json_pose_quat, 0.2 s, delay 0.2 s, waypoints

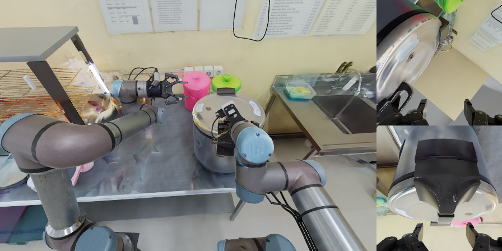R 402 -175 436, 83 -7 -56, 5 100 -6, 70. L 568 29 473, 13 -99 -7, 61 2 79, 60. Camera -85 -9 916, 69 3 -72, 4 -100 0
{"right": {"position": [0.402, -0.175, 0.436], "rotation": [0.470, 0.007, 0.882, -0.037], "gripper": 0.070}, "left": {"position": [0.568, 0.029, 0.473], "rotation": [0.658, 0.677, 0.278, -0.177], "gripper": 0.060}}

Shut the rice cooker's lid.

{"right": {"position": [0.397, -0.174, 0.440], "rotation": [0.469, 0.005, 0.883, -0.035]}, "left": {"position": [0.569, 0.029, 0.474], "rotation": [0.659, 0.679, 0.273, -0.172]}}
